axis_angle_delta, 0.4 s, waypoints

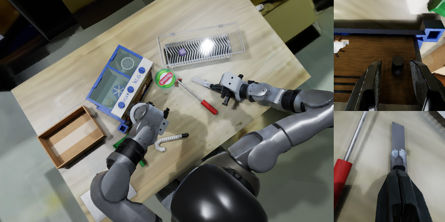R 159 -285 24, 72 22 -66, 30 -95 0, 0. L 302 -32 93, 42 7 -90, -21 98 -2, 31. Camera 149 -13 835, 10 -12 -99, -76 -65 0

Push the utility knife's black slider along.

right position: 0.5 0.0 -0.6; rotation: -0.24 0.91 -0.33 2.7
left position: 0.0 0.0 0.0; rotation: 0.60 -0.22 0.77 0.1; gripper: 3.2
